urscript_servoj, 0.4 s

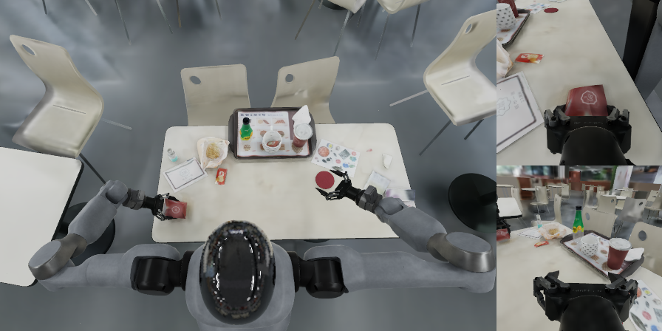R joints -83 -15 -7 104 71 32 -26, 381 -331 176, 57 68 -47, 77 -64 0, 101. L joints 80 -15 -8 -88 -23 -20 62, 274 308 18, -4 -71 -70, -100 5 1, 79. Camera -18 -14 1363, 36 0 -93, 1 -100 1
servoj([-1.4499, -0.2563, -0.1240, 1.8200, 1.2387, 0.5501, -0.4561]) # right
rq_move(2) # right
servoj([1.4037, -0.2686, -0.1327, -1.5415, -0.4082, -0.3421, 1.0836]) # left
rq_move(56) # left

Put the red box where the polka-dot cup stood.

rq_move(0) # right
servoj([1.4569, -0.1454, -0.1779, -1.6537, -0.5008, -0.3015, 1.0407]) # left
rq_move(72) # left
